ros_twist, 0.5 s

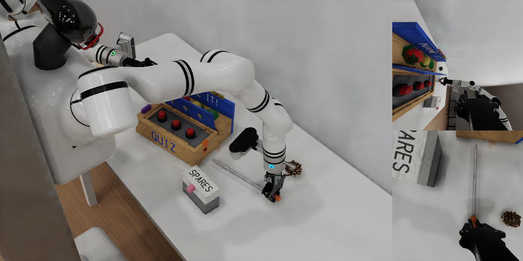R 412 -329 19, 12 -5 -99, 98 17 11, 15. L 329 65 254, 34 -94 0, 0 0 100, 29. Camera -260 -773 1032, 46 55 -70, 76 -65 0

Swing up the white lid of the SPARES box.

right_twist: {linear: {x: 0.000, y: 0.000, z: -0.002}, angular: {x: 0.00, y: 0.00, z: 0.00}}
right_gripper: {position: 0.026}
left_twist: {linear: {x: 0.000, y: 0.000, z: 0.001}, angular: {x: 0.00, y: 0.00, z: 0.00}}
left_gripper: {position: 0.030}
